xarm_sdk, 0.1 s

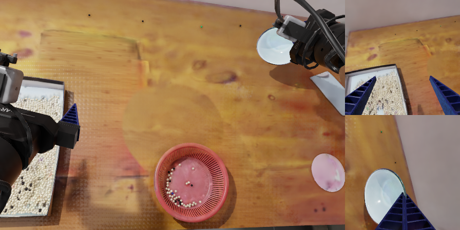R 551 -233 185, 73 9 -68, 68 -28 68, 3. L 337 317 225, 77 -22 -59, -27 -96 0, 103. Camera 150 198 699, 31 -21 -93, -6 -98 20
right.set_servo_cartesian([551.3, -233.2, 185.0, 135.0, -15.2, 82.3])
right.set_gripper_position(22)
left.set_servo_cartesian([337.0, 317.3, 225.2, 179.6, -53.6, -15.3])
left.set_gripper_position(850)

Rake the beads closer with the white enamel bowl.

right.set_servo_cartesian([588.1, -213.3, 167.6, 127.8, -4.3, 92.1])
right.set_gripper_position(0)
